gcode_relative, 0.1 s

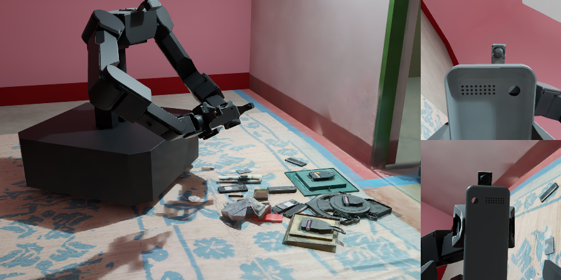R 408 -137 375, 30 95 -8, 51 -23 -83, 73. L 422 -39 361, 23 -93 28, -47 15 87, 51. Camera 952 -1662 883, -33 88 -34, 94 35 0

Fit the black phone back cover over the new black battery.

T1 G91 G1 X0.0 Y0.0 Z0.0 A0.0 B0.0 C0.0 S74.0
T2 G91 G1 X2.4 Y-6.0 Z1.9 A-0.6 B-0.2 C-0.1 S40.3
